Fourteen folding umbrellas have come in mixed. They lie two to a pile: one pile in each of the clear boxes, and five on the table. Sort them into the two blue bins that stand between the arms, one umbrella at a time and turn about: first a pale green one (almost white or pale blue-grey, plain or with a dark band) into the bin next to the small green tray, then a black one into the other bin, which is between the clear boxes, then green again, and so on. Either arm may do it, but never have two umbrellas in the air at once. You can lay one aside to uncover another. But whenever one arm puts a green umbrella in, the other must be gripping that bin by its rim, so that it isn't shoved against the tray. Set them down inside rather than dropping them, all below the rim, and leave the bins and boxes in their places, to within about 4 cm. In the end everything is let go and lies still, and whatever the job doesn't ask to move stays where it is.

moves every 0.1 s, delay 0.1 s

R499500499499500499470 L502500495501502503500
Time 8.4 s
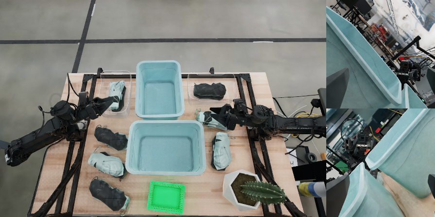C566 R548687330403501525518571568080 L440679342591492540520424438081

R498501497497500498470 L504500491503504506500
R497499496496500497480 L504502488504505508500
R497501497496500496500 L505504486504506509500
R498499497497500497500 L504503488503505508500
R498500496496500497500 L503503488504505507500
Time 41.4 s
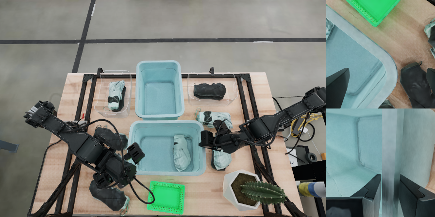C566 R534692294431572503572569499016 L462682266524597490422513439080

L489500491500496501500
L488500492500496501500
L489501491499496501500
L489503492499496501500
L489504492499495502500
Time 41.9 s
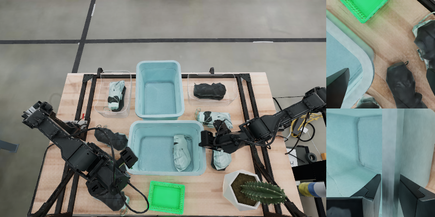C566 R534692294431572503572569499016 L456684262522597492426511434080

L489504492500495502500
L489503491500496501500
L489505492500496502500
L489506492499496502500
L490504492499495501500
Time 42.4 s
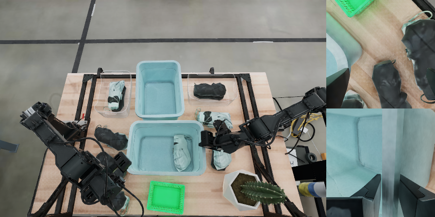C566 R534692294431572503572569499016 L451686258519598493431508428080

L490504493500495501500
L490505492499496502500
L491507493499496502500
L491509493500495502500
L491508491499496501500
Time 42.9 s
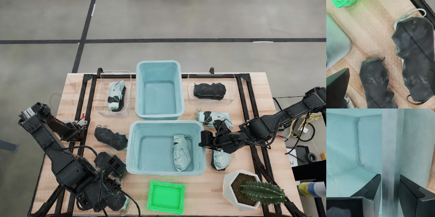C566 R534692294431572503572569499016 L446690255516598494436506423080

L491508492499496501500
L490508492499496502500
L491507493500495502500
L493506495500496502500
L495506496500497501500
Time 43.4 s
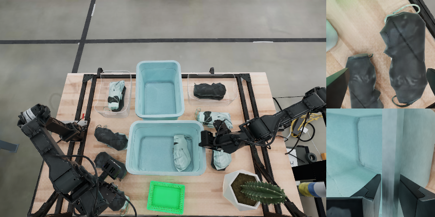C566 R534692294431572503572569499016 L441694252514599496442504418080

L494505495499498501500
L494506495500498501500
L495505495499497501500
L495505496
L496504496499497501500
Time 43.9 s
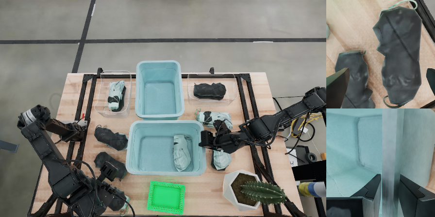C566 R534692294431572503572569499016 L439697250512599496446503416080

L497503496
L497503497500498501500
L498503497
L497502496499498500500
L498502497
